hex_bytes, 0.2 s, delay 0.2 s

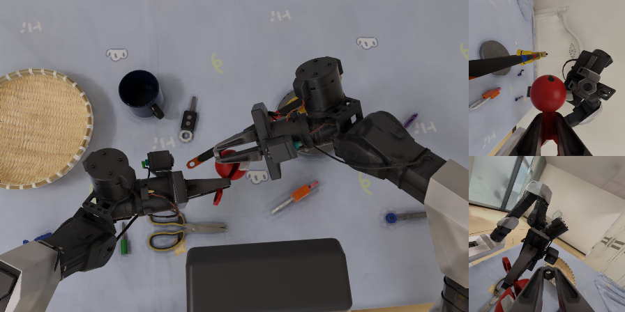R -18 676 167, -95 25 -20, -30 -50 81, 14. L -20 720 125, 98 13 18, 13 -99 -3, 15. Camera 1002, 0 97 23, 100 0 0

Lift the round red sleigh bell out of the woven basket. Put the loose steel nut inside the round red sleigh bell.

7B176177D7FF800801FFF800800800800800800FFF
